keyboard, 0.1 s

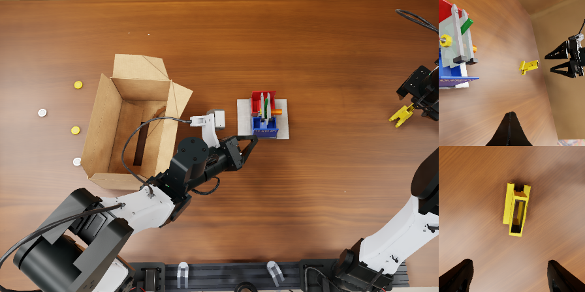R 456 789 351, 9 99 8, 73 -1 -68, 56. L 74 766 255, 80 28 53, 44 -88 -19, 0. Camera 908, 0 95 30, 100 0 0

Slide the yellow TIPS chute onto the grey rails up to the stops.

R> f3 L> d5 f10 w5 k3 q2 l4
